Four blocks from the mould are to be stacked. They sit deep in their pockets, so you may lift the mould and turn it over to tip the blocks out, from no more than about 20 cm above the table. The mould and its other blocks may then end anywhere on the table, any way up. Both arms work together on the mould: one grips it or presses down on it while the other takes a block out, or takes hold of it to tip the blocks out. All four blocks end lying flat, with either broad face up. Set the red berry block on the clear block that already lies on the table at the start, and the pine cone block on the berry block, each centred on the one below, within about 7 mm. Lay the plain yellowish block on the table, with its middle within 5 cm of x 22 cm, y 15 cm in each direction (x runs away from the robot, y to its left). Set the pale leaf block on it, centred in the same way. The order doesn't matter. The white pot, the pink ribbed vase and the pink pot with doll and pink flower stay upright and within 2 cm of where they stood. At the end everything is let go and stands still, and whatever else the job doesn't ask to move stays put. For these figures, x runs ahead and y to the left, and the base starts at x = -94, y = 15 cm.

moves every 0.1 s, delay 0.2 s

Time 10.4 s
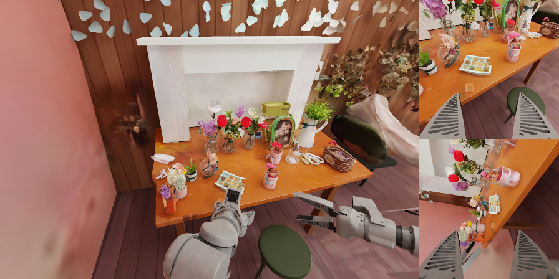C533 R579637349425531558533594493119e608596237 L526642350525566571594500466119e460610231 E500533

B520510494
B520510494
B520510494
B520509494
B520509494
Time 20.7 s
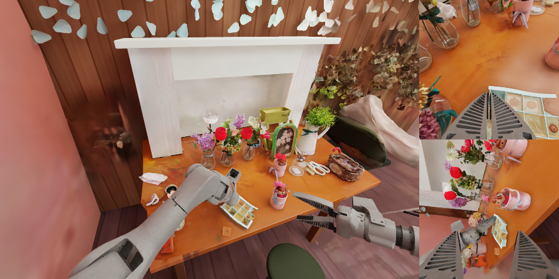C532 R577634350425531558533594493119e606594238 L526665385527580554581511442005e442593288 E500533

L503488500
L505475500500501499496
L520467504501509496497e489482520
L532468509502516494500e479470532
L527470517504520494500
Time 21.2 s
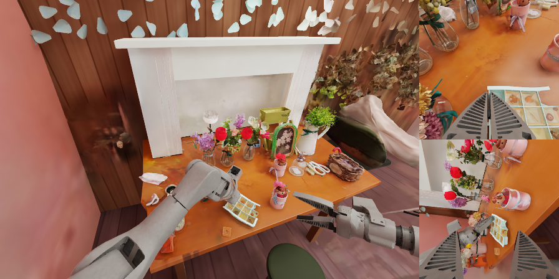C532 R577634350425531558533594493119e606594238 L531659383532580551578508438002e441589292 E500533

L520473520504520493500
L513477519504521493499
L509479519505521493499
L505481520505520493499
L507481519505520493499
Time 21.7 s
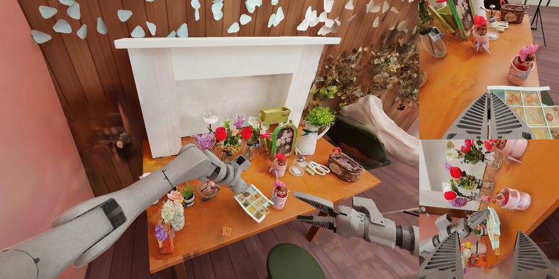C532 R577634350425531558533594493119e606594238 L546648386562571533545502411002e432572306 E500533

L507483516504517494499
L508485514503514495499
L506490509502508497499
L502494506502503499499
L500498502
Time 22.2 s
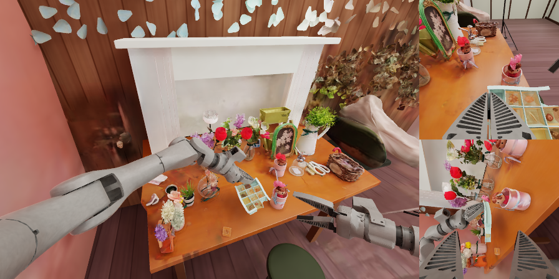C532 R577634350425531558533594493119e606594238 L549643390574564519523502403002e432563312 E500533

hold
L499500502
L499500502
hold
hold
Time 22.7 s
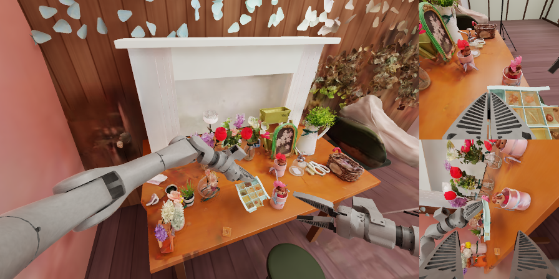C532 R577634350425531558533594493119e606594239 L549643391574564519523503403002e432562312 E500533

hold
R489503509500500499483
R479507518499500499483
R468507528500500500464
R463508533501500500474e490507513
R463507534501500500472e494504510
R473509532501501498487
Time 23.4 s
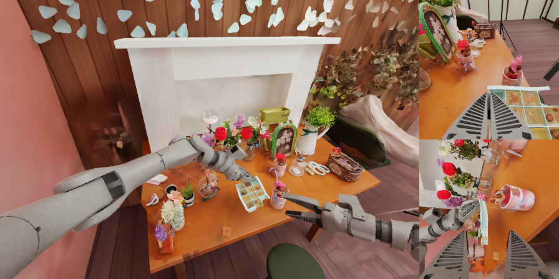C532 R565639358424532557534594491070e601598243 L549643391574564519523503403002e432562312 E500533

R477506527501501499489
R478505523
R483505518e501499506
R487503514e505497503
R499501509501501499460
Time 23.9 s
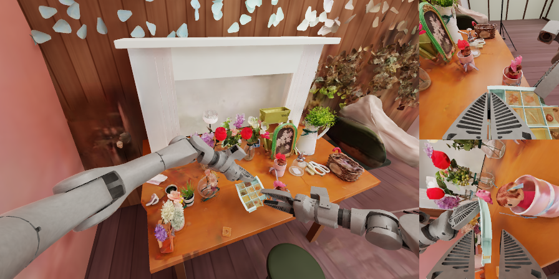C532 R551644369425533557534594491054e597600248 L549643391574564519523503403002e432562312 E500533

R500499505501501500460
R500499502500500500464
R500499502500500500477
R500499502500500500477
R500499501500500500477
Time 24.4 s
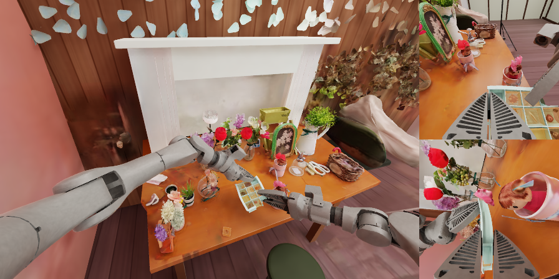C532 R551645371425533558535593491023e598599249 L549643391574564519523503403002e432562312 E500533

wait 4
L500500500500500500517
L500500500500500500517
L500500500500500500514
hold
hold
hold
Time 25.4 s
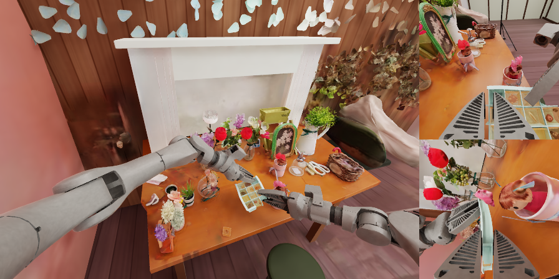C532 R551645371425533558535593491023e598599249 L549643391574564519523503403017e430561312 E500533

hold
L490491497
L480483495
R498500500504496494490 L468478494499498500500
R497499499507492488490 L461478492499497501500
R494496499512487480490e522486501 L451479491499494501500
R493495500515484475490e525483502 L444479491499492502500
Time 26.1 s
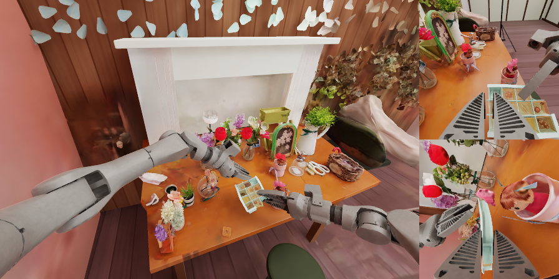C532 R550645370425538554546589500023e602596250 L537632388574564521525503403017e418559307 E500533

R493493502517482471490 L440481490498492502500
R491491505518481471490 L440481490498492502500
R489490510518481471490 L442483491498491502500
R490489514518481471490 L446484490498492502500e468494469
R493490526518481471490 L457489491498494502500e477496475
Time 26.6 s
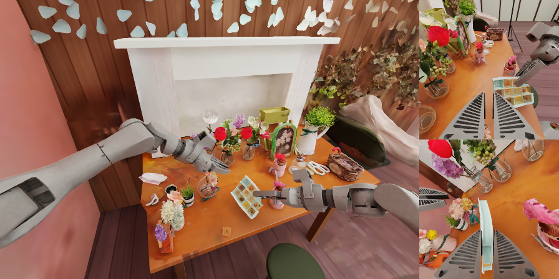C532 R546644371432558546573557537023e609590254 L513621384570565529537501407017e401556297 E500533

R495492536518482471490 L469496489497496502500
R499495542518487476490 L484499493
R500499541518492481490 L494500498
R492504514524496478490
R481502491532498474490
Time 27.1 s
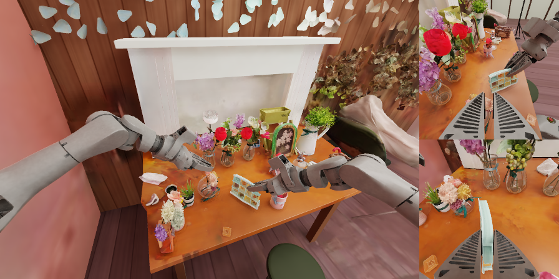C532 R544646385450572549575506566023e612585261 L500617382567567532543500410017e392553289 E500533

R470510467534498472490
R470515462534499471490e483524445
R472516467534499472490e473527456
R481510480522500483490
R483513482523500482490
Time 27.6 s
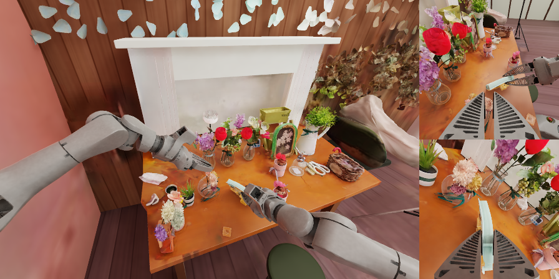C532 R536650377481546587557433548023e608593245 L500617381567567531542500409017e392553289 E500533

R489511487522500482490
R488514489515500487490
R497492500503500498490
R501475503493500506490
R512467513494498504490
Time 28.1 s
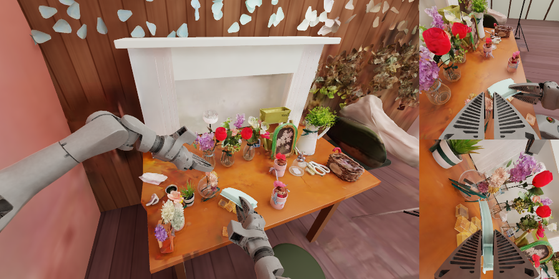C532 R531652372488527596542414529023e601598239 L500617381567567531543500410017e392554289 E500533

R519473518497496500490
R531488531507491487490
R536498540516486476490
R544511537517486474490
R546511533516487478490
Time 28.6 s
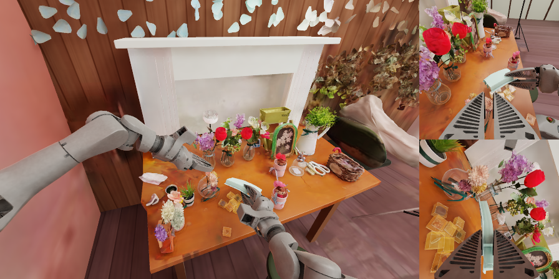C532 R543646384479522595521406527023e610591245 L500617381567567531543500410017e392554289 E500533

R538509523511492485490
R530505517506496491490
R513500509503498497490
R504498503
R498498500
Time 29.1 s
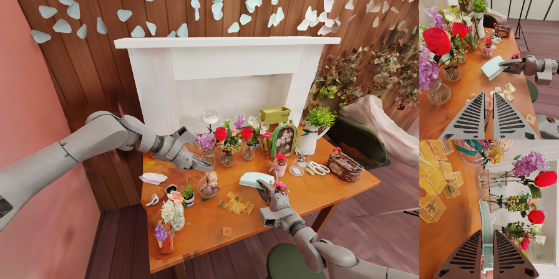C532 R557650393473514595501401515023e613588250 L500617381567567531543500410017e392554289 E500533

R498498500
R498498500
R498498500
R498499499
hold
hold
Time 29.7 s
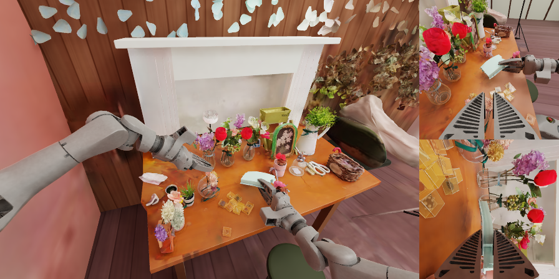C532 R557650393473514595502401515023e613588250 L500617381567567531543500410017e392554289 E500533

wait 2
R500511500
R500521500
R500521500
R499514501
R499507501
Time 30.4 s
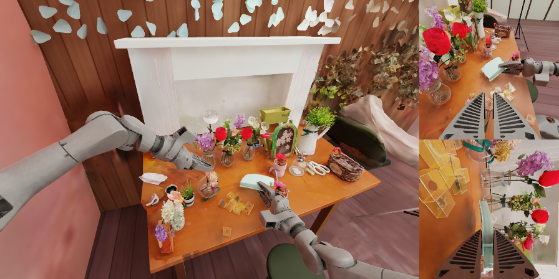C532 R557656393472514595501401515023e611590251 L500617381567567531543500410017e392554289 E500533

hold
hold
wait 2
R500499501500500499517
R500499500500500499517
R501500500500500500516
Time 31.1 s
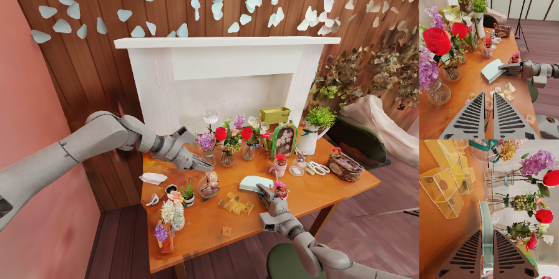C532 R556658393472514595501401515023e609591251 L500617381567567531543500410017e392554289 E500533

R502501500
hold
hold
hold
R504500487
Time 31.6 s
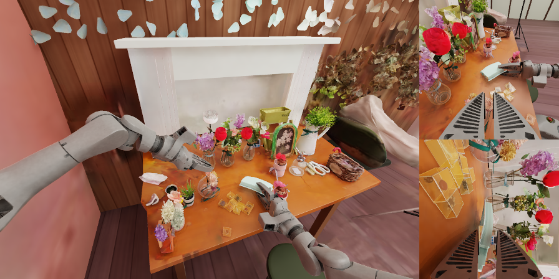C532 R557658393472514595501401515038e610591250 L500617381567567531543500410017e392554289 E500533

R508500473
R511502461
R512502457497501500500
R503499462485505506500
R494496469474508512500
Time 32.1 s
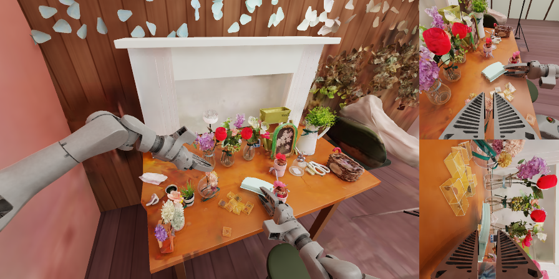C532 R559657381472514595502401515038e615585246 L500617381567567531543500410017e392553289 E500533

R486494472468508515500
R487497474466509516500
R488498478466509516505
R489498483466509516505
R492498488467509516500e498501523
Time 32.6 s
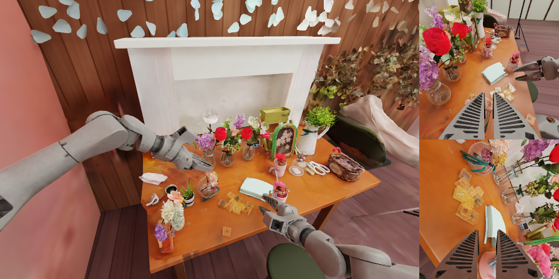C532 R554657367477562575536434566041e625573247 L500617381567567531543500410017e392553289 E500533

R493498491467510516500e489513527
R494507483467510515500
R495499492472509514500
R497494501480507510500
R498495503486505508500
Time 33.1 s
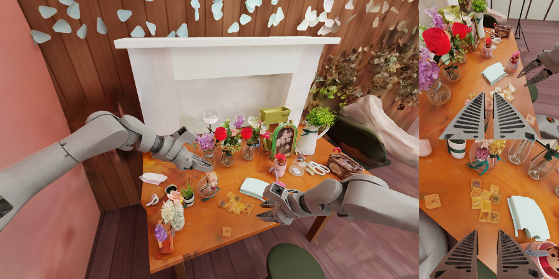C532 R551659359467586538557486581042e623573258 L500617381567567531543500410017e392554289 E500533

R497497501493503504500
R499498502
hold
hold
hold
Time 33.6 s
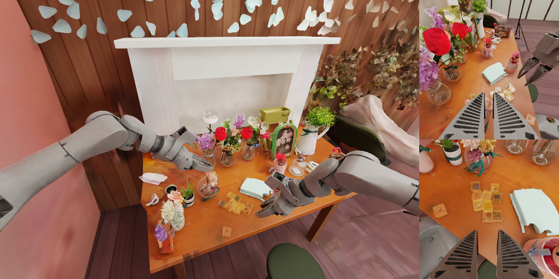C532 R551657360463588529561499579042e619575266 L500617381567567531543500410017e392553289 E500533

hold
R494509503499501501500
R488519507
R489519508500502500496
R491513509
R493511507
R492508509
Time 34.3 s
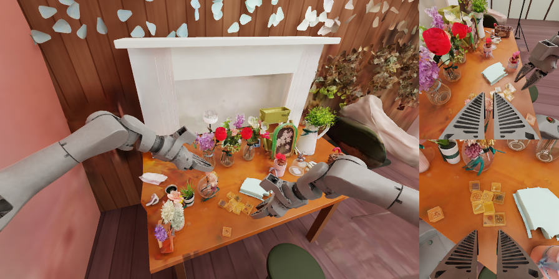C532 R546664362463588529563500578038e615579268 L500617381567567531543500410017e392554289 E500533

R490503511501500500507
R490500512501500500507
R491500512500500500509
R491500513500500500506
R494499508
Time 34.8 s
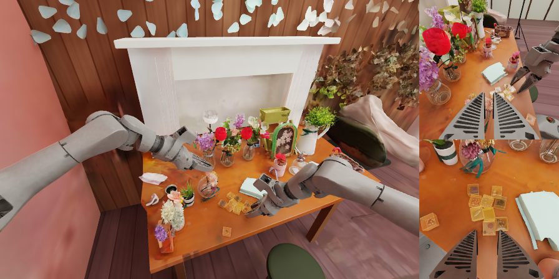C532 R542666366463588529563500578046e611582272 L500617381567567531543500410017e392553289 E500533

R497499503e500497504
Re502496502
R503499503
R502499502
hold
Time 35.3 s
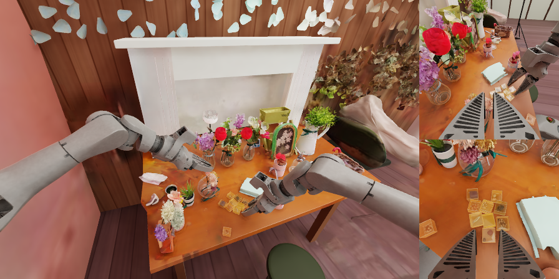C532 R540666368463588529563500578048e609582274 L500617381567567531543500410017e392553289 E500533

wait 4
R500501500500500500495
R500501500500500500495
R500501500500500500491
R500500500500500500491
R500500500500500500491
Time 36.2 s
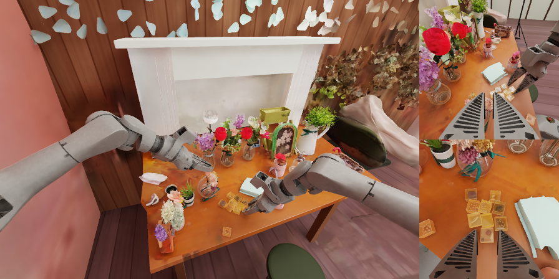C532 R540666368463588530563500578041e610582275 L500617381567567531543500410017e392553289 E500533

R500500499500500500491
R500500500500500500491
R500500500500500500491
R500500500500500500491
R500500500500500500491
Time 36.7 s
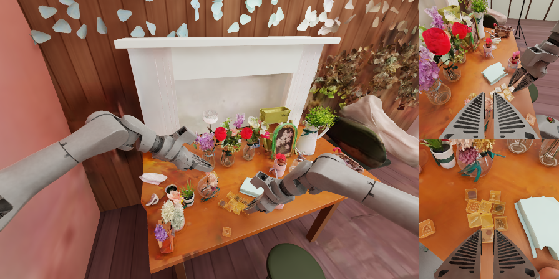C532 R540666368463588530563500578023e610582275 L500617381567567531543500410017e392553289 E500533

R500500500500500500491
R500500500500500500495
R500500500500500500495
R499485498500500500495
R498471496500499500506
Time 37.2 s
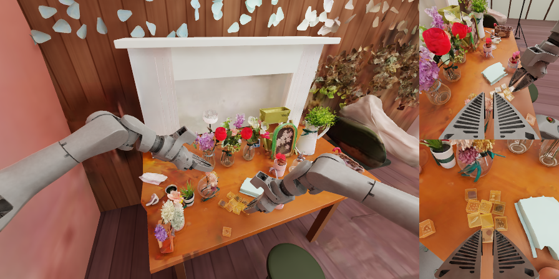C532 R540666368463588530563500578023e611581274 L500617381567567531543500410017e392553289 E500533

R489469478501489499500
R479475459501480499500
R476488452501475500500
R477497456501473500500
R480500465501476500500
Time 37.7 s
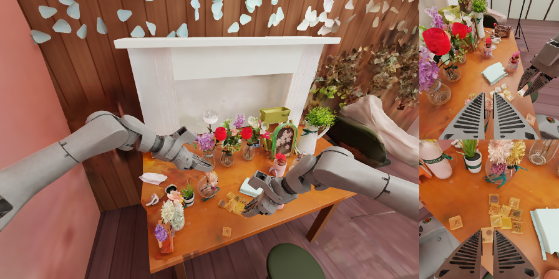C532 R532656353457588520543501590023e615576274 L500617381567567531543500410017e392553289 E500533

R482497476502481500500
R490497489501490500500
R496497498501497500500
R500498502
R500499502
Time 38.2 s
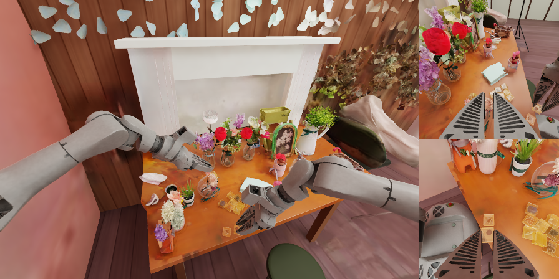C532 R526657341454588508518500598023e618572273 L500617381567567531543500410017e392553289 E500533

hold
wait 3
R489501503
R478504505
R476506504
R479506504
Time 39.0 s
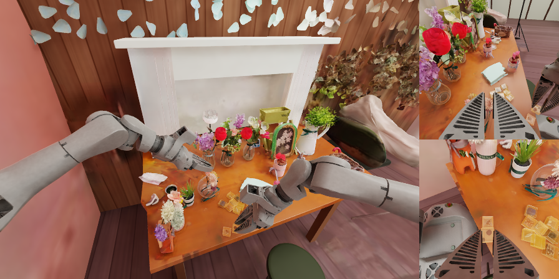C532 R522658342454588509518500598023e616574275 L500617381567567531543500410017e392553289 E500533

R486508503
R491510502
R496506501
R498502500
hold
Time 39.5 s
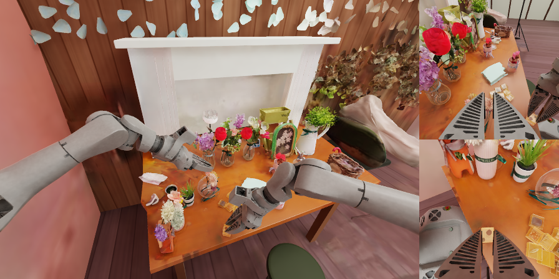C532 R516661344454588509518499598023e611578278 L500617381567567531543500410017e392553289 E500533

hold
hold
R500501500500500501521
R500501500500500501521
R501501499499500500514
hold
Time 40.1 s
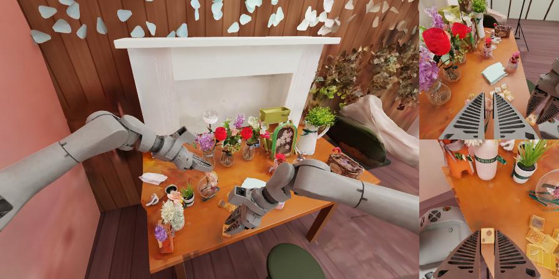C532 R515662344453588509518500598040e611578278 L500617381567567531543500410017e392554288 E500533

hold
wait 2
R506487498 L505507491499494501500
R513475497 L510513481498488502500
R531476506501506500500 L520528465495483504509
R545483512501513500500 L525538460494480505509
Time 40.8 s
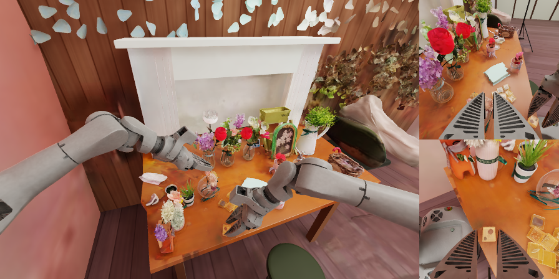C532 R517657343453588508517501598042e614576276 L501618380563568538551500414017e395559287 E500533

R557494515500518500500 L532547456493481504526
R563501515499521500500 L537551456493481504522
R563504515500521500500 L536554463494480504513e553557484
R561504514500520500500e515488470 L537559465495480504500e556553481
R548504510499515500500e509494477 L537562467495481503500e552545481
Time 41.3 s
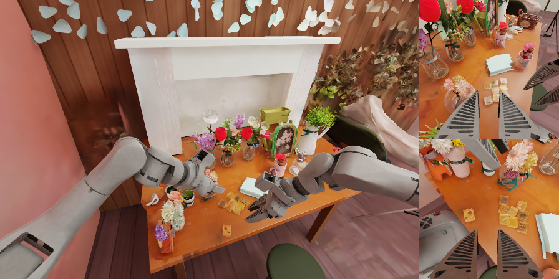C532 R545649354456586526549499587042e624567266 L512637367542575550576501435045e411584281 E500533

R535510500498511500500 L536557471494484502500e546534483
R518506499499506500500 L523538484496489501500
R508504499 L515524493498493501500
Re497507497 L508513496499497500500
Re497507497 L503505499
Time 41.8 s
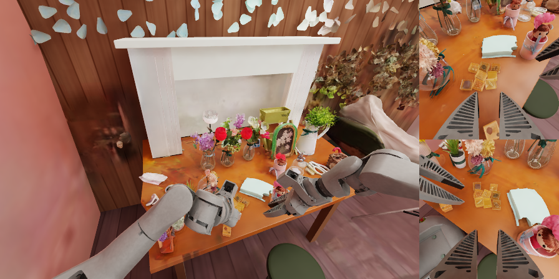C532 R557650357460586531560500580042e627564260 L524658357529580553588500452046e426597276 E500533

R499504495
R500502497
hold
hold
hold
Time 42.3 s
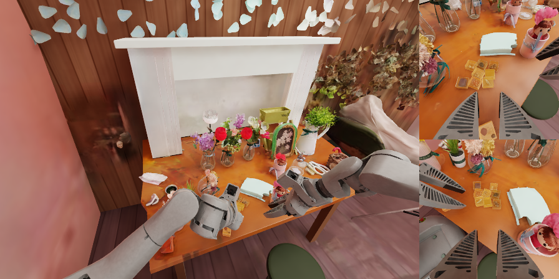C532 R557651356460587530560500580042e627565259 L524658357529580553588500452046e428598276 E500533

hold
hold
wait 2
L501509503
L502518506
L502517509
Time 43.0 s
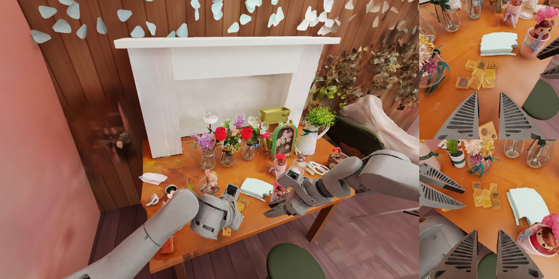C532 R557651356460587530560500580042e627566259 L525660357529580553588500452046e428597276 E500533

L502512510
L505506512e510501504
L507502515e513501506
L510499514
L509498516
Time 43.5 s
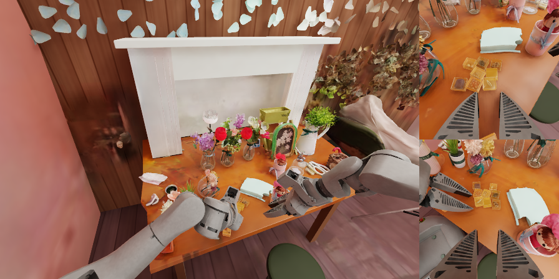C532 R557651356460587530560500580042e627566259 L526667362529580553588500452046e430596279 E500533

L510497516
L510497517
L511497516
L511497515
L511497514
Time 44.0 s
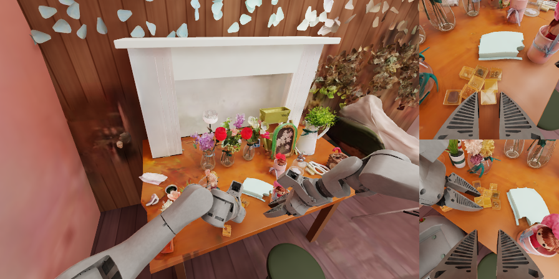C532 R557651356460587530560500580042e627566259 L531667369529580552588500452046e435595284 E500533

L511497515
L508497510
L504496505e506500501
L501498501
hold
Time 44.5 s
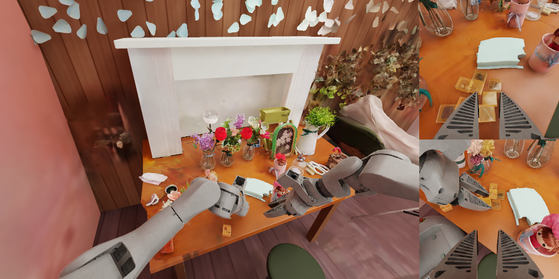C532 R557651356460587530560500580042e627566259 L534666374529580553588500452046e439593288 E500533

hold
L501498500
L501498500
L501498501
hold
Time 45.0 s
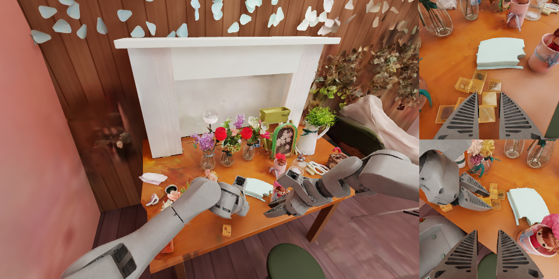C532 R557651356460587530560500580042e627566259 L534666374529580553588500452046e440593288 E500533

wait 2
L500500500500499501495
L500500500500499501495
L499501500500500500491
L498502500500500500491
L499501500500500500491
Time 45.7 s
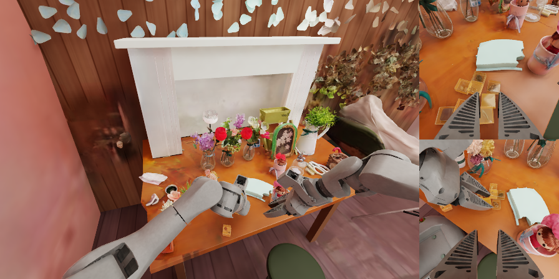C532 R557651356460587530560500580042e627566259 L535666374528580553588500453038e440593288 E500533

L501500499500500500491
L501500499500500500491
L500500499500500500491
L500500500500500500491
L500500500500500500495
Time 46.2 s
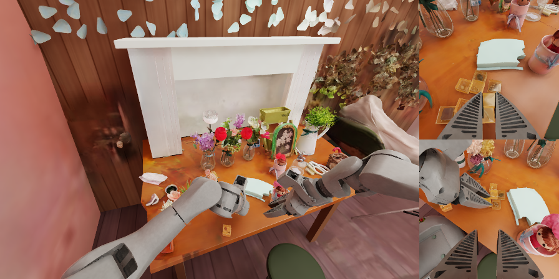C532 R557651356460587530560500580042e627566259 L534666374528580553588500453025e440593288 E500533

L500500500500500500495
L499485500500500500495
L498471500500500500506
L493453499500504499500
L486445498500508499500
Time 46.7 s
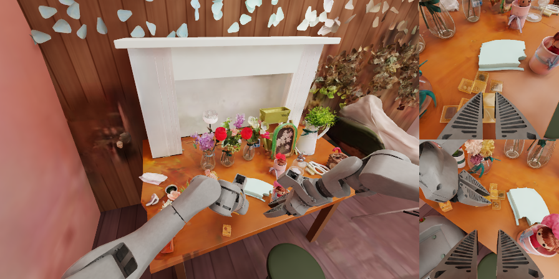C532 R557651356460587530560500580042e626566259 L533661375528580553588501453025e438592289 E500533

Re495511497 L477439503501510500500
Re494513497 L473437505501511501500
R497506494 L459440517502510502500e443442537
L449445526503510502500e437430531
R497499510500509500500 L441453536503510501500
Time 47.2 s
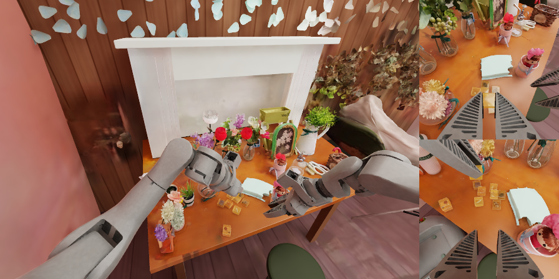C532 R557652355460587529560501580042e624571259 L524633373538581545578498438026e426580295 E500533

R492500517500518500500 L438461538502510501500
R483503518498526500500 L435477541502511502500e451426499
R478505521497532501500 L432486544501513501500e457422496
R472507521496535502500e432551528 L432501552502514500500e470432497
R478504531497541500500e451528530 L429512558502515500500e484446501
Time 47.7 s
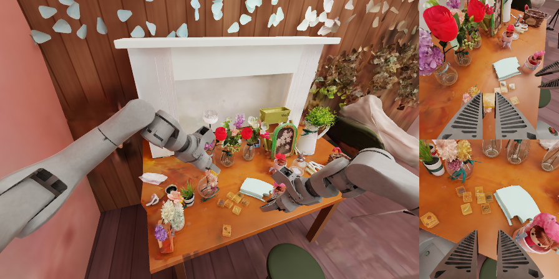C532 R553653362471588539581501559042e615581264 L502622386545580539567499425026e405553302 E500533

R480506532495548499500e514455554 L436528556502515501500e499468508
R485502526495540499500e524446552 L452521539502511502500e503482507
R514501534494551495500e533395581 L464529532501509502500e513495512
R536500530495544493500e526406568 L484516520501504500500
R538501535494551493500e504388588 L500525515500502499500
